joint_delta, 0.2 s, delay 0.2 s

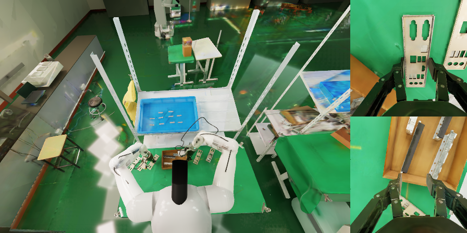R joints 118 -62 -99 78 -82 -66 37, 406 -95 96, 2 25 -97, 98 18 7, 46. L joints -109 57 99 -69 95 65 88, 441 222 12, 12 -8 -99, 57 82 0, 46. Camera -98 9 1373, 62 -3 -78, -9 -99 -3

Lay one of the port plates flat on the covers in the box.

R515484480476476460350511 L415486489442465581465455
